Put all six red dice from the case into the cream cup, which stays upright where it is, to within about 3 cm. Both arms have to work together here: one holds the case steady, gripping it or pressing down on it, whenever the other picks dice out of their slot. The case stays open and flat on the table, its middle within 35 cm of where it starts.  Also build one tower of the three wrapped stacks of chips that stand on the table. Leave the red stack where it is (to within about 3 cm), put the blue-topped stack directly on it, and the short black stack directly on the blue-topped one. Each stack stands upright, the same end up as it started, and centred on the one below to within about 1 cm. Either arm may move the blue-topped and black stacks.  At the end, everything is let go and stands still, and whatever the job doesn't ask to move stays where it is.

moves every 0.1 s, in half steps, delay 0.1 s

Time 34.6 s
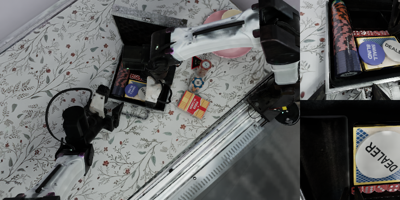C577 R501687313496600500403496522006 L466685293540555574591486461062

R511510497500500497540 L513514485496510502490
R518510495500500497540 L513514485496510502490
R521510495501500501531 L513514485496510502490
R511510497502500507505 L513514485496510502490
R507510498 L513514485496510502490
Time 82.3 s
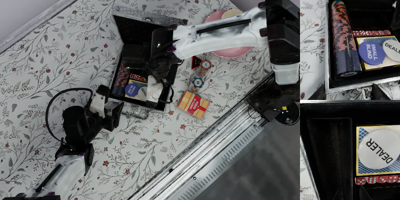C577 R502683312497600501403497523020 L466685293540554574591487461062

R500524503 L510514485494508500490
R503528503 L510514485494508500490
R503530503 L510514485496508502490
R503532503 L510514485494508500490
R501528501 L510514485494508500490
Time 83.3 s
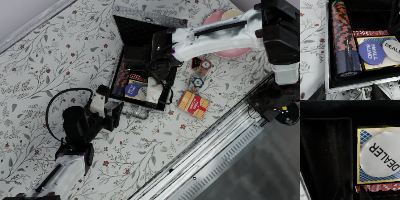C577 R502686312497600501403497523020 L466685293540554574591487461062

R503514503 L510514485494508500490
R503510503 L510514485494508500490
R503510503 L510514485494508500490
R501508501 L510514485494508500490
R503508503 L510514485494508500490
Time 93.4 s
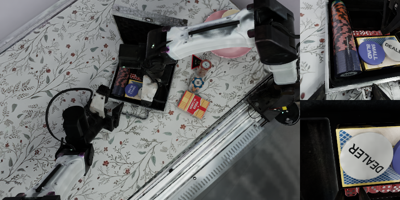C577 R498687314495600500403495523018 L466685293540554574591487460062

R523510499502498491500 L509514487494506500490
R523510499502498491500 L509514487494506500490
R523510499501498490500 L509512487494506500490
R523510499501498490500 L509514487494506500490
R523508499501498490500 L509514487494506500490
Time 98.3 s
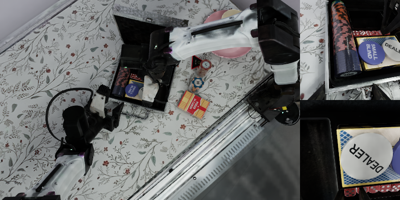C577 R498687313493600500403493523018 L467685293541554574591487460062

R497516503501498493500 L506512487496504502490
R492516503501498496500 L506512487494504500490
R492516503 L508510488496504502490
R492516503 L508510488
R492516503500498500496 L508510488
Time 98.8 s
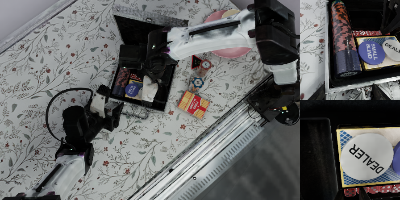C577 R498687313495600500403495523019 L467685293541554574591487460062

R492516503 L508510488
R492516503 L508510488
R492516503 L508510488
R492516503 L508510488
R492516503 L508510488
R492516503 L506510487
R492516503 L508510488
R492516503 L508510488
R492516503 L508510488
R492516503 L508510488
R492516503 L508510488
R492516503 L508510488
R492516503 L506510487
R492516503 L508510488
R492516503 L508510488
R492516503 L508510488
R492516503 L508510488
R492516503 L508510488
R499516501 L508510488
R507516501501500499500 L508510488
R513516501 L508510488
R518516500 L508510488
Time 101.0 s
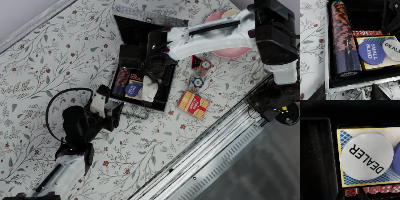C577 R498687313494600500403495523016 L467685293541554574591487460062

R520516499 L508510488
R524518500501500493500 L508510488
R530516500500502492500 L508510488
R533516500501502490500 L508510488
R533516500501502490500 L508510488
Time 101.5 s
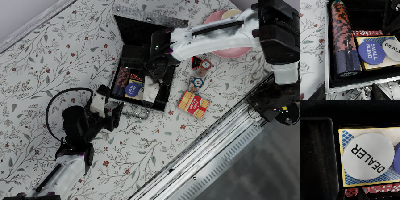C577 R498687313492600500403492523016 L467685293541554574591487460062

R531516498499500489500 L506510487
R531516498501500487500 L508510488
R533516500501500487500 L508510488
R531516498501500487500 L508510488
R533516500501500487500 L508510488
R533516500499500486500 L508510488
R533516500499500486500 L508510488
R534516498499502486500 L508510488
R534516498499502486500 L508510488
R534516498499502486500 L508510488
R533516500501500487500 L506510490
R533516500499500486500 L508510488
R534516498499500486500 L508510488
R534516498499500486500 L508510488
R533516500499502486500 L508510488
R533516500499502486500 L508510488
R534516498499502486500 L508510488
R534516498499500486500 L508510488
R533516500499500486500 L508510488
R534516498499500486500 L508510488
R534516498499502486500 L508510488
R521516500501502490500 L508510488
R513516501501500493500 L508510488
R509516502501500493500 L508510488
R503516503501500496500 L508510488
R497516503 L508510488
R490514505501502499500 L508510488
R485514505500502500500 L508510488
R485514505 L508510488
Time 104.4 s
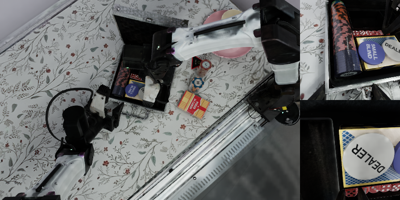C577 R498687313491600500403491523015 L467685293541554574591487460062

R485514505 L508510488
R486516504501500496505 L508510488
R489516503501500490505 L508510488
R492516503499500486500 L508510488
R493516502499502483500 L508510488
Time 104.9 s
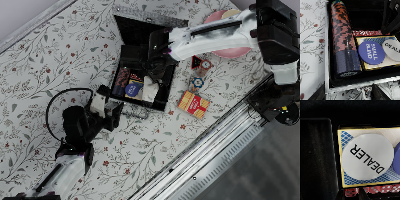C577 R498687313494600500403494523018 L467685293541554574591487460062

R495516503499502483500 L508510488
R495518503500502482500 L508510488
R495518503501500487496 L508510488
R493518502501500493500 L508510488
R492518503 L508510488
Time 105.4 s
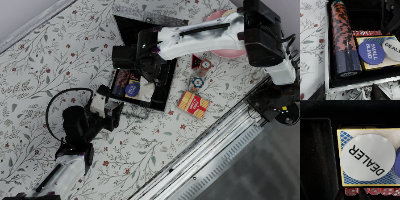C577 R498687313504600500403504523017 L467685293541554574591487460062

R496520502 L508510488
R496518502 L508510488
R496520502 L508510488
R496520502 L508510488
R496518502 L508510488
R495518503 L508510488
R496518502 L508510488
R496520502 L508510488
R496520502 L508510488
R495518503 L508510488
R496518502 L508510488
R495518503 L508510488
R490516502502502504500 L508510488
R485514502501502511500 L508510488
R479512503501500517500 L508510488
R473510503501500523500 L508510488
R473510503501500520500 L508510488
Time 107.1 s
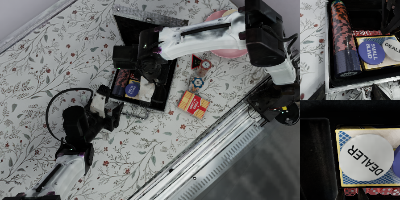C577 R498687313502600500403502523016 L467685293541554574591487460062

R475508504501502517500 L508510488
R485510502501502511500 L508510488
R493510502500502506500 L508510488
R501512501500500503500 L508510488
R507512501501500499500 L508510488
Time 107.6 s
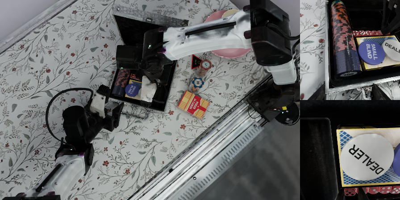C577 R498687313498600500403498523015 L467685293541554574591487459062

R511514499500500497500 L508510488
R517514499500502494500 L508510488
R523514499500502492500 L508510488
R528516498501500490500 L508510488
R527516500499500489500 L508510488
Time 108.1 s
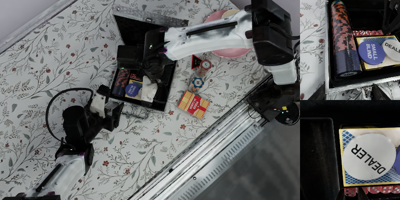C577 R499687313498600500403498523015 L467685293541554574591487459062

R525516499499500489500 L508510488
R525516499499500489500 L508510488
R525516499499502489500 L508510488
R525516499499502489500 L508510488
R525516499499502489500 L508510488
R525516499499500489500 L508510488
R525516499499500489500 L508510488
R525516499499500489500 L508510488
R525516499499502489500 L508510488
R525516499499502489500 L508510488
R525516499499502489500 L508510488
R525516499499500489500 L508510488
R525516499499500489500 L508510488
R525516499500502497500 L508510488
R527516500500502503500 L508510488
R525516499 L508510488
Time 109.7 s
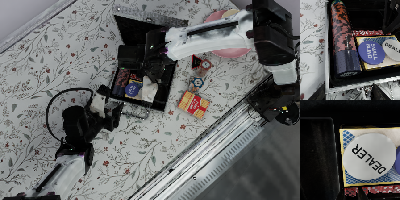C577 R499687313496600500403496523015 L467685293541554574591487459062

R525516499 L508510488
R525518499499502486500 L506510490
R525518499499502480500 L506510487
R525518499499502475500 L506510490
R525520499500502470500 L506510490
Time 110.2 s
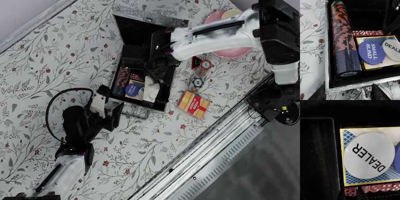C577 R499687313493600501403493523014 L467685293541554573590487459062

R525520499498502469500 L505510488
R525520499500502470500 L505510488
R525520499499502475500 L506510490
R525520499499502480500 L506510490
R524520500501502484500 L506510490
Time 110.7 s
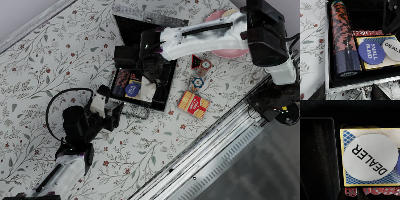C577 R499687313503600500403503523014 L467685293541554573590487459062

R524520500501502484500 L505510488
R524520500499502486500 L506510490
R524520500499502486500 L506510490
R524520500499502486500 L505510488
R524520500499502486500 L506510490
R524520500499502486500 L505510488
R524520500499502486500 L505510488
R524520500499502486500 L506510490
R524520500499502486500 L506510490
R524520500499502486500 L506510490
R524520500500502482500 L506510490
R523520499499502477500 L506510490
R523520499499502477500 L505510488
R523520499499502480500 L505510488
R523520499501502484500 L505510488
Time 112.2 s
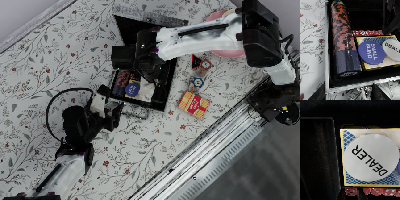C577 R499687313507600500403507523014 L467685293541554573590487459062

R523522499501502484500 L506510490
R523522499501502484500 L506510490
R523522499501502484500 L506510490
R523522499499502486500 L505510488
R523522499499502486500 L506510490
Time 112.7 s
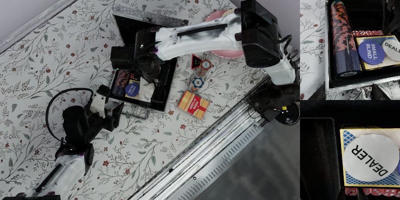C577 R499687313507600500403507523014 L467685293541554573590487459062

R523522499499502486500 L506510490
R523522499499502486500 L505510488
R523522499499502486500 L505510488
R523522499499502486500 L506510490
R523522499499502486500 L506510490
R523522499499502486500 L506510490
R523522499499502486500 L505510488
R516518501500502497500 L506510490
R510514501500502508500 L506510490
R499514501501502514500 L505510488
R487512502501502517500 L505510488
R478512504501502514500 L505510488
R466510505501502517500 L505510488
R466508505501502517500 L506510490
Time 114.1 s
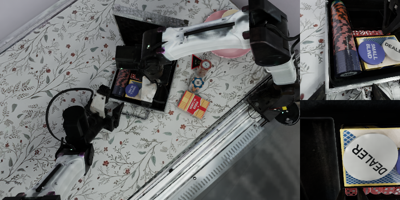C577 R499687313501600500403501523014 L467685293541554573590487459062

R466508505501502517500 L505510488
R472508504502502507500 L505510488
R478510504500502497500 L505510488
R483510504499502489500 L505510488
R490510502499502483500 L505510488
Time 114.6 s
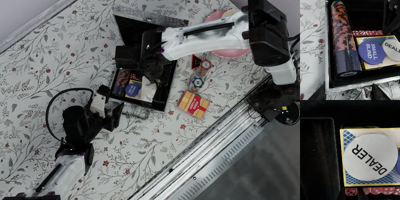C577 R499687313503600500403503523014 L467685293541554573590487459062

R495510503499502489505 L505510488
R497512503500502494505 L505510488
R497514503500502506500 L506510490
R499518501501502511500 L505510488
R499520501502502518500 L505510488
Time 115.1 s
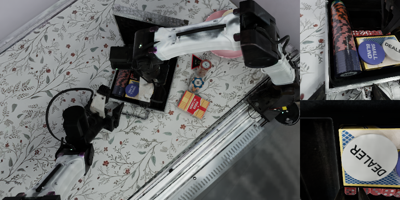C577 R499687313507600500403507523017 L467685293541554573590487459062

R501522501501502520500 L505510488
R499528501501500514500 L505510488
R499532501 L505510488
R499534501500502497500 L505510488
R500534503 L505510488
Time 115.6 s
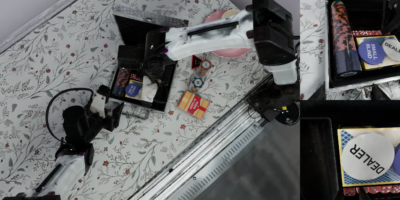C577 R498687313497600501403497523018 L467685293541554573590487459062

R500534503 L505510488
R500534503 L505510488
R500534503 L505510488
R500534503 L505510488
R500534503 L505510488
R500534503 L506510490
R500534503 L506510490
R500534503 L505510488
R500534503 L505510488
R500534503 L505510488
R500534503 L506510490
R499534501 L505510488
R493526502500502500500 L505510488
R485520502500502503500 L506510490
R478514504500502506500 L505510488
R469506505500502508500 L505510488
R469506505500502508500 L506510490
R469506505500502508500 L505510488
R469504505500502508500 L505510488
R469504505499502510500 L505510488
R475506504500502500500 L505510488
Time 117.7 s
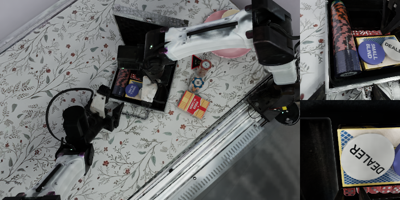C577 R498687313498600501403497523018 L467685293541554573590488459062

R480510504500502492500 L505510488
R486512504499502483500 L506510490
R492514503499502480500 L505510488
R492514503501502487500 L505510488
R492514503500502494500 L505510488
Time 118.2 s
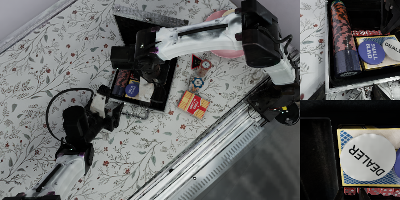C577 R499687313507600500403507523019 L467685293541554573590488459062

R495516503 L505510488
R497516503 L505510488
R497516503 L505510488
R497516503 L505510488
R497516503 L505510488
R497516503 L505510488
R497516503 L505510488
R497516503 L505510488
R497516503 L505510488
R497516503 L505510488
R497516503 L505510488
R497516503 L505510488
R497516503 L505510488
R497516503 L505510488
R497516503 L505510488
R495520503502502504500 L505510488
R495526503500502508500 L505510488
R492532503501502511500 L506510490
R490536502501502514500 L505510488
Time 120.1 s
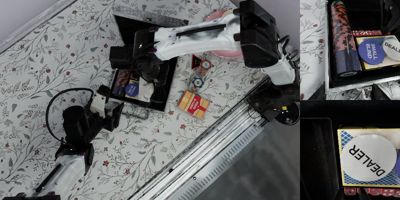C577 R499687313507600500403507523019 L467685293541554573590488459062

R490536502501502511500 L506510490
R492534503500502506500 L505510488
R490534502500502503495 L505510488
R489534503501502501495 L505510488
R490534502500502500504 L506510490
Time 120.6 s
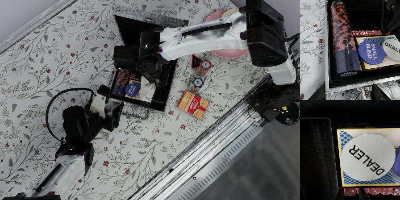C577 R498687313502600500403502523017 L467685293541554573590488459062

R493534502 L505510488
R493534502500502503500 L505510488
R493534502500502508496 L505510488
R496536502499502510500 L505510488
R496536502501502511500 L505510488
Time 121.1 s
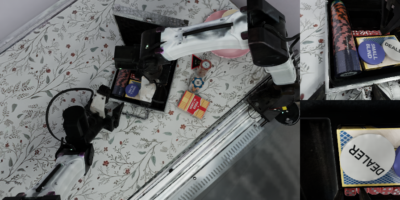C577 R498687313500600500403500523018 L467685293541554573590488459062

R499534501 L506510490
R496534502 L506510490
R497534503 L505510488
R497534503 L505510488
R497534503 L505510488
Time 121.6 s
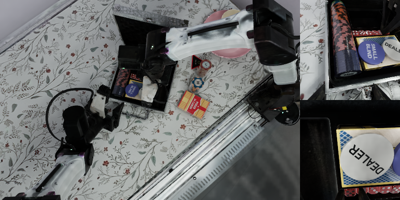C577 R498687313496600501403496523017 L467685293541554573590488459062

R497534503 L506510490
R497534503 L505510488
R496534502 L505510488
R497534503 L505510488
R497534503 L505510488
R496534502 L506510490
R496534502 L505510488
R496534502 L505510488
R499550501 L506510490
R500564500500502497500 L506510490
R501570501 L505510488
R501572501498502496493 L505510488
R503572500498502496493 L505510488
R500548500 L506510490
R501526501500502497500 L505510488
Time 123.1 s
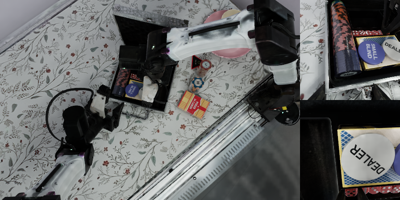C577 R498687313495600501403495523014 L467685293541554573590488459062

R500528500 L505510488
R500530500 L505510488
R500530500500502497508 L506510490
R500530500 L505510488
R500532500 L505510488
R500530500 L505510488
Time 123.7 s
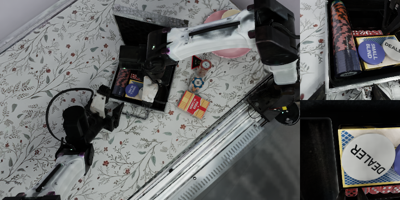C577 R499687313495600501403495523014 L467685293541554573590488459062

R500530500 L506510490
R500530500 L505510488
R500530500 L505510488
R500530500 L506510490
R500530500 L506510490
R500530500 L505510488
R500530500 L505510488
R503516500 L505510488
R504502498 L505510488
R504490498 L505510488
R505476497 L505510488
R504464498 L506510490
R501452499 L505510488
R493452502 L504510490
R482454508 L501510490
R467464513502502507500 L498510493
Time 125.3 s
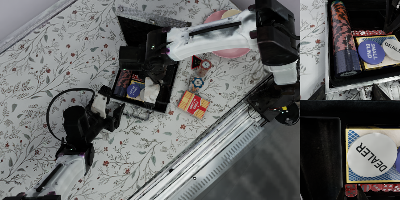C577 R501685312500600499402501522014 L468685293542554573589488457062

R457472515502502510500 L498510493
R455474514502502513500 L498510493
R453478514502502515500 L498510493
R450480514505502518500 L498510493
R450478514504502520500 L498510493
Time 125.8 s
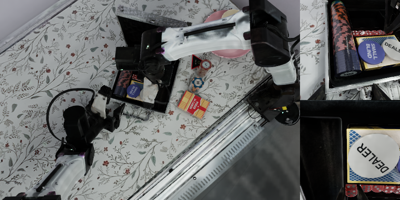C577 R501686312505600499403506522014 L468685293542554573589488457062

R450478514504502520500 L498510493
R448480513503502521500 L498510493
R448480513504502520500 L498510493
R448482513504502522500 L498510493
R450482514504502522514 L497510492
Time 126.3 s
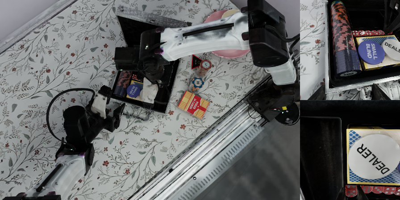C577 R501686312506600499403506522014 L468685293542554573589488457062

R450482514504502522511 L498510493
R451482513504502520507 L498510493
R457482512502502518500 L498510493
R457482512502502518500 L498510493
R458482511502502518500 L498510493
